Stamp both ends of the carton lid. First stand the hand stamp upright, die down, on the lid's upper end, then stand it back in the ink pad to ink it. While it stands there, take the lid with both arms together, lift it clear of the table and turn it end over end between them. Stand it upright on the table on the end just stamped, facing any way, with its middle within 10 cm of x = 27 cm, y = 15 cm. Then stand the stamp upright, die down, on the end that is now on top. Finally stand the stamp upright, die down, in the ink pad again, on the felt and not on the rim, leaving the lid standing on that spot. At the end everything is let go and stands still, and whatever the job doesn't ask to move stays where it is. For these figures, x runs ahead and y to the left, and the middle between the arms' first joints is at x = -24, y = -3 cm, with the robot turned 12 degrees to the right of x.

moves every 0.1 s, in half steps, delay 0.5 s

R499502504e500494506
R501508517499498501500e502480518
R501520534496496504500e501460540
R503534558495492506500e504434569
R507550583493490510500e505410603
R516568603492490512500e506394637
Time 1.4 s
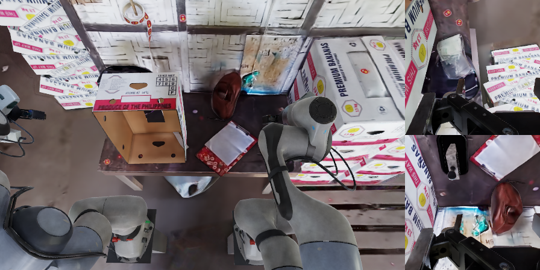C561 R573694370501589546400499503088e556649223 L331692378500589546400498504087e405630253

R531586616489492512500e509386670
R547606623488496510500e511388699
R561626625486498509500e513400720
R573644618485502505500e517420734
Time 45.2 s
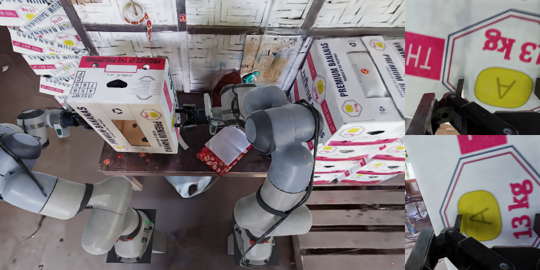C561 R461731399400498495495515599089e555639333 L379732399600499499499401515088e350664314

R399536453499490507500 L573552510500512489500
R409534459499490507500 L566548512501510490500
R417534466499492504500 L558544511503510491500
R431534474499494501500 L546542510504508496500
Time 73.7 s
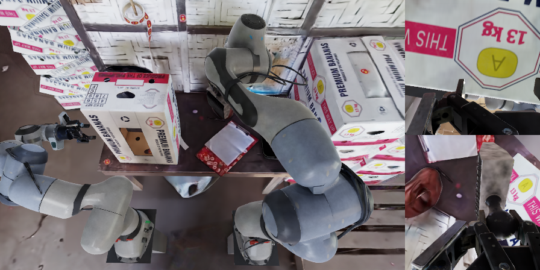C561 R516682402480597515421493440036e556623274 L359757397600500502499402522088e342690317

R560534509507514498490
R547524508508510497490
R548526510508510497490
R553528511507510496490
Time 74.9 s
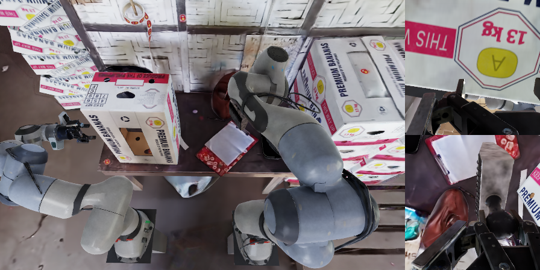C561 R541707403482596520410492457036e557623272 L359757397600500502499402522088e342690317

R563544529504512493490
R552532529504508493490
R556536531503508494490
R559538531503508494490
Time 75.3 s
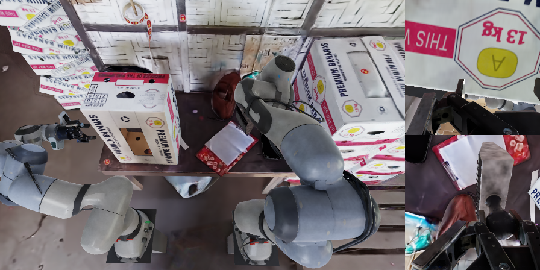C561 R550714402484596521407492464036e558623272 L359757397600500502499402522088e342690317

R566544532503510494490
R553534531503508494490
R553536531503508494490
R555538532503510494490
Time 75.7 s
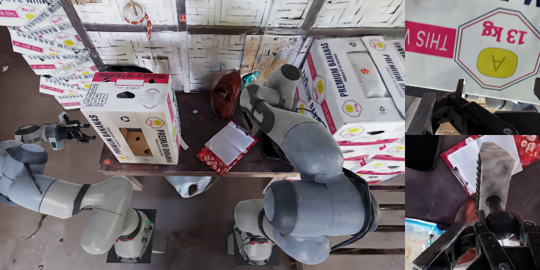C561 R558722402485596523405493470036e558622275 L359757397600500502499402522088e342690317

R562544533504510496490
R551534531504508496490
R552538532504508496490
R554540534504510496490
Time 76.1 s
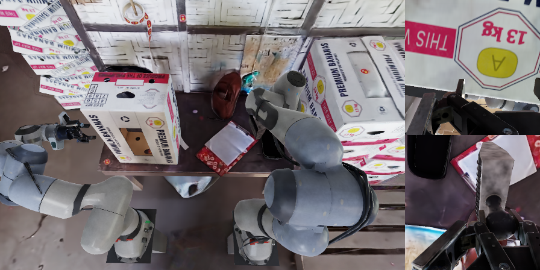C561 R567730403488596523403493477036e559622280 L359757397600500502499402522088e342690317

R558546535504510496490
R548536534503508497490
R551540534503508497490
R554542536503508497490
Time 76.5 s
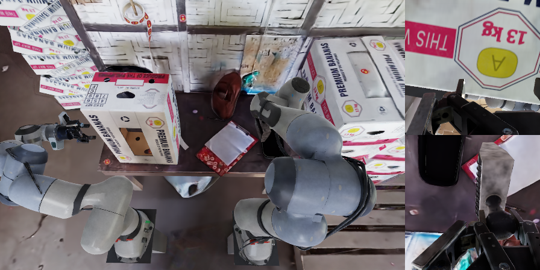C561 R577739403491597524401494484036e560622286 L359757397600500502499402522088e342690317

R558544540503510497490
R551536539503508497490
R545532542503506497490
R540524545
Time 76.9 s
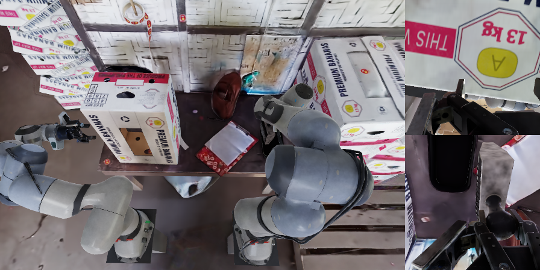C561 R585748403493597525401495491036e561623293 L359757397600500502499402522088e342690317

R534516546506502497490
R530512544504502496490
R524508544
R518504542503500497490
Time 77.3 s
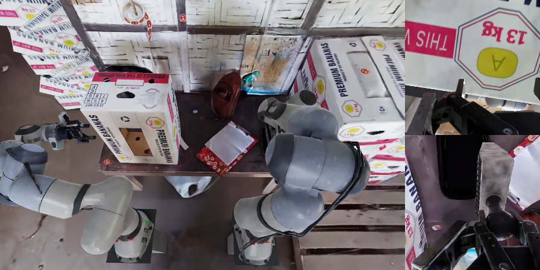C561 R593756403495597525400495498036e563624300 L359757397600500502499402522088e342690317

R516502542
R516500542
R517500540504498498490
R516500542
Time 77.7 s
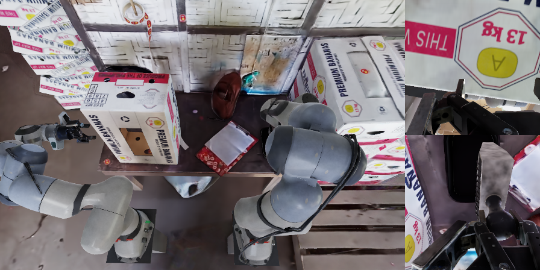C561 R598759404496597525400496501036e564625305 L359757397600500502499402522088e342690317

R511498541
R506494541
R503490541
R501488540
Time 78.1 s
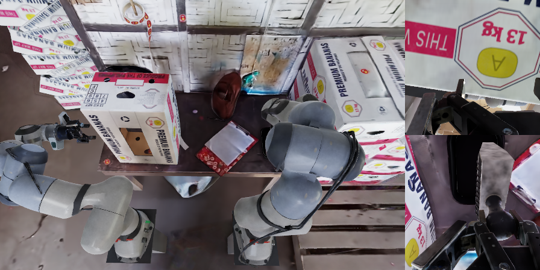C561 R600762404496597525400495502036e564626308 L359757397600500502499402522088e342690317

R501488540504496498490
R500488538
R500490535
R495496526
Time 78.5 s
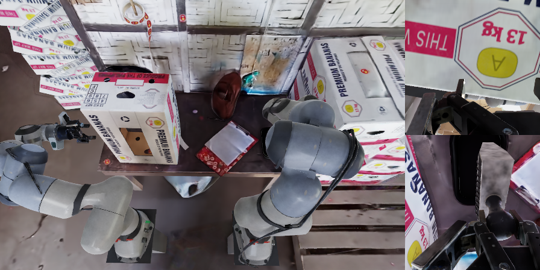C561 R601763404496597525400495503036e565627309 L359757397600500502499402522088e342690317

R492500514
R493502504
R496502496
R498500493
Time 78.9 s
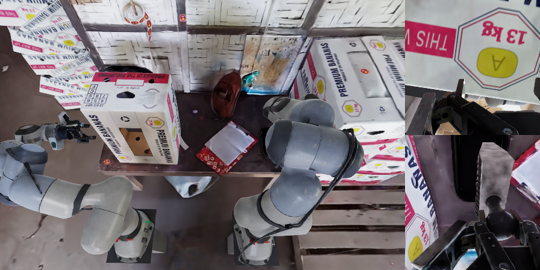C561 R602761407497596527400496502036e565627310 L359757397600500502499402522088e342690317

R500498494
R500496494
R500496494
R500496494
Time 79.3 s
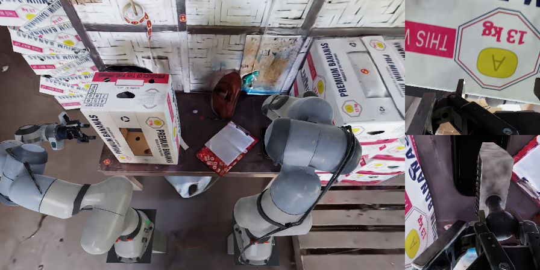C561 R602762410497596527400496501036e565628312 L359757397600500502499402522088e342690317

R500496494
R498496496
R498496496
R498496496
R498496496
R504524498
R510554498
R514576500500500497490
R516596501
R516606507498502493490
R513596509497502494490
R512582514
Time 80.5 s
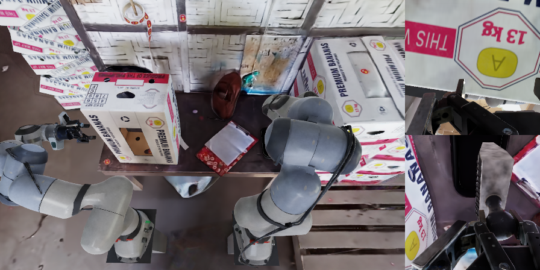C561 R602762409496596527400495501036e565628313 L359757397600500502499402522088e342690317

R513562518
R512548519
R512534517
R510524515
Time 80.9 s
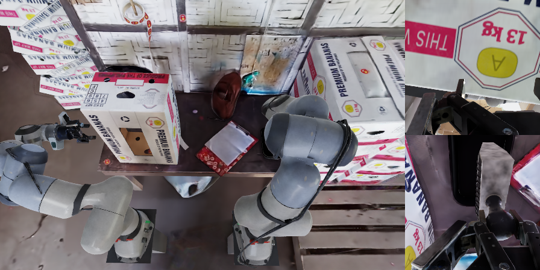C561 R602772407495596527400495501036e566631318 L359757397600500502499402522088e342690317

R510518512
R509516511
R509516511501502496531
R509516511501502496531
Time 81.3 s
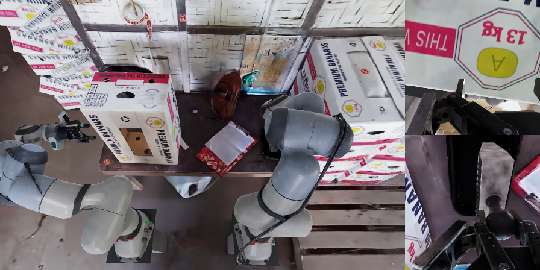C561 R602780408495597525400495502036e568635325 L359757397600500502499402522088e342690317

R507516510501500496531
R504516504500500497521
R501518499499500499508
R501514496
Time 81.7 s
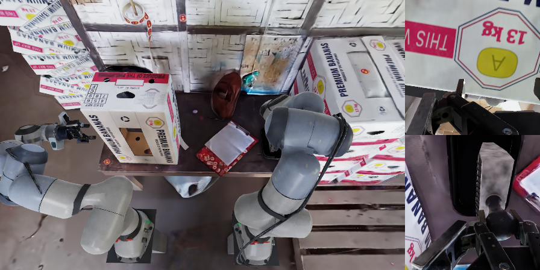C561 R603781408495597526400495502036e569635326 L359757397600500502499402522088e342690317

R500508497
hold
hold
R499496499
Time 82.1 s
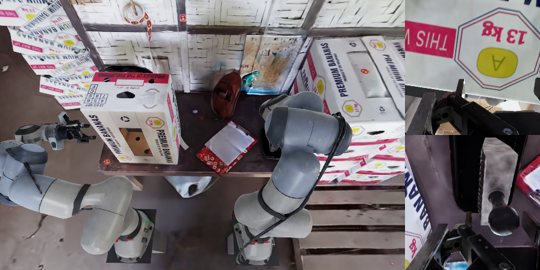C561 R603782410497596527400497502067e569636327 L359757397600500502499402522088e342690317

R499496499
R497496497
R497452497500500500522
R497406497500500500522
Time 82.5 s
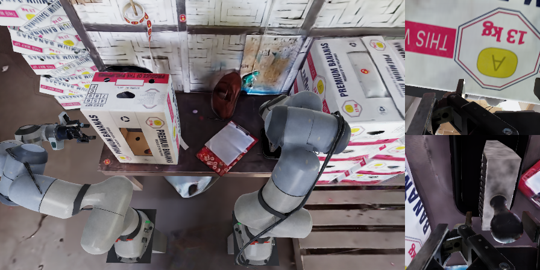C561 R604784410497596526400497502067e569637328 L359757397600500502499402522088e342690317

R497368497500500500520
R490346490499500501507
R482382478
R481428468
R483474462494500503500
R488502466493500502500
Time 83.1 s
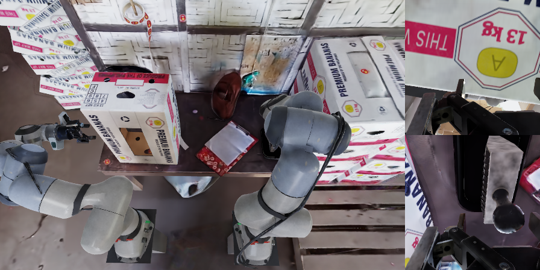C561 R605779411499596527400498502085e568635326 L359757397600500502499402522088e342690317

R491512472492500500500
R492508476492500500500
R495504482494500500500
R495498490
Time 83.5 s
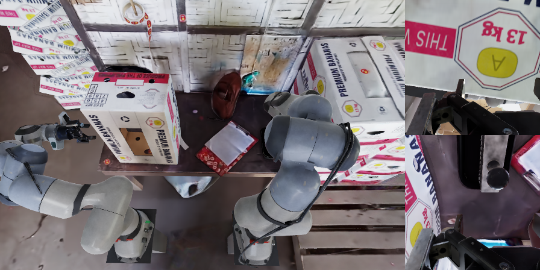C561 R605761413498595530400497502089e565629314 L359757397600500502499402522088e342690317

R497494494
R497494497
R499492499
R499494499
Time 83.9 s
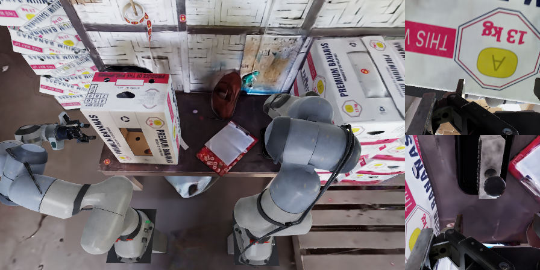C561 R604762410497596528400497502089e565628313 L359757397600500502499402522088e342690317

R499496499
hold
hold
hold
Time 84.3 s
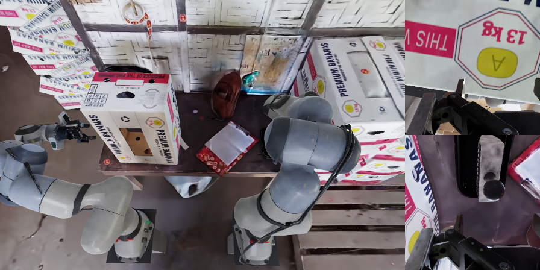C561 R604762410497596527400497502089e565628313 L359757397600500502499402522088e342690317

hold
hold
hold
hold
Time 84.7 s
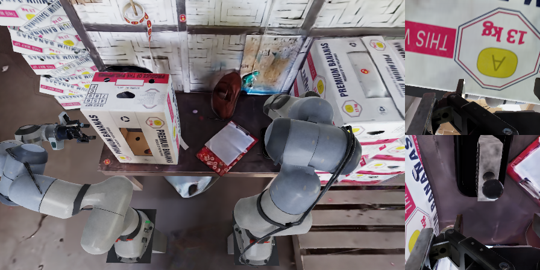C561 R603762409497596527400496502089e565628312 L359757397600500502499402522088e342690317

hold
hold
hold
hold
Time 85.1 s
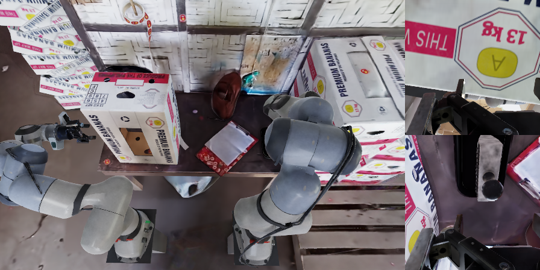C561 R603762409497596527400496502089e565628312 L359757397600500502499402522088e342690317

hold
hold
hold
hold
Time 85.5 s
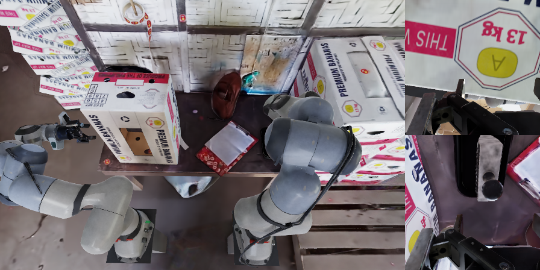C561 R603762409497596527400496502089e565628312 L359757397600500502499402522088e342690317

done
